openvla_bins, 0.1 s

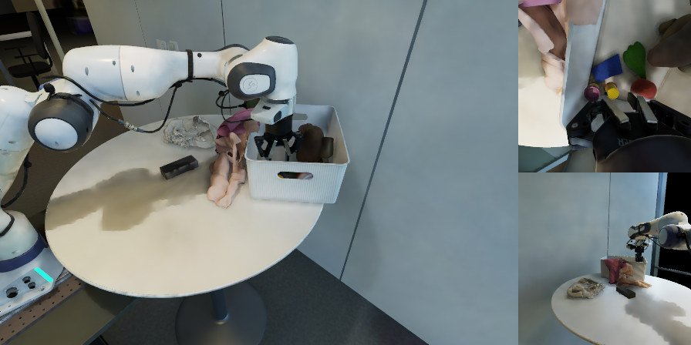R 59 -32 850, 4 79 62, 98 -14 11, 50. Camera 612, 0 -79 -62

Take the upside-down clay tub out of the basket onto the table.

128 130 129 128 128 128 146
